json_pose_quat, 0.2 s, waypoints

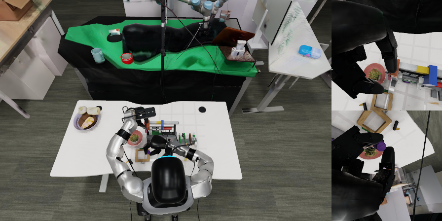R 234 89 171, -23 54 -81, 26 84 48, 16, tips -8 76 126, 1 101 124, -44 50 62. L 367 95 271, -41 -33 -85, -89 36 28, 29, tips -15 -68 126, -14 -107 125, -52 -47 58. Camera -146 11 1138, 57 -3 -82, -7 -100 -1
{"right": {"position": [0.234, 0.089, 0.171], "rotation": [0.150, -0.094, -0.947, -0.268], "gripper": 0.016, "thumb": [-0.008, 0.076, 0.126], "index": [0.001, 0.101, 0.124], "middle": [-0.044, 0.050, 0.062]}, "left": {"position": [0.367, 0.095, 0.271], "rotation": [0.272, 0.566, -0.778, 0.017], "gripper": 0.029, "thumb": [-0.015, -0.068, 0.126], "index": [-0.014, -0.107, 0.125], "middle": [-0.052, -0.047, 0.058]}}

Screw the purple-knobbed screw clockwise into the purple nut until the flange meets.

{"right": {"position": [0.252, 0.082, 0.151], "rotation": [0.096, -0.105, -0.972, -0.189], "gripper": 0.000}, "left": {"position": [0.370, 0.096, 0.277], "rotation": [0.263, 0.569, -0.779, 0.024], "gripper": 0.034, "thumb": [-0.015, -0.069, 0.126], "index": [-0.014, -0.106, 0.125]}}
